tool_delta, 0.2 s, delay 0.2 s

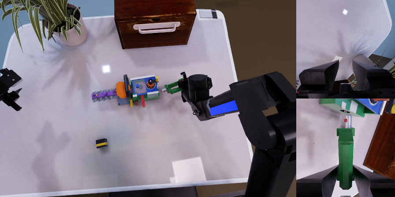R 138 668 277, -14 71 69, -33 -70 64, 28. L -535 578 234, -1 80 60, -64 -47 61, 30. Camera 759, -2 95 30, 100 2 0

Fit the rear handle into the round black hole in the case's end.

R507476538490495526488 L500500500500500500499
